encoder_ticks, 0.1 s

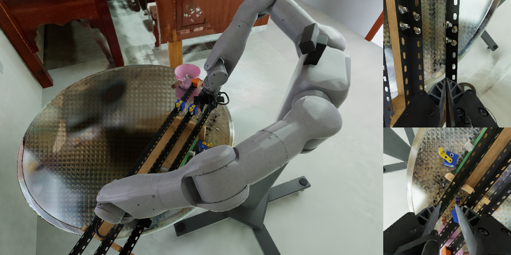R joints 24 -73 -47 -108 45 33 33, 365 -42 159, 15 1 -99, 84 53 14, 29. L joints -11 -31 61 -55 -32 -18 -55, 389 527 103, -1 -6 -100, -100 -2 1, 2. Camera 120 640 940, 26 -56 -78, -91 -42 0
2326,1220,1516,820,2559,2427,2421,29,1919,1692,2739,1427,1686,1843,1423,2

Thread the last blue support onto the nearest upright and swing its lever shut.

2298,1182,1545,838,2584,2424,2436,28,1919,1692,2739,1427,1686,1843,1423,0
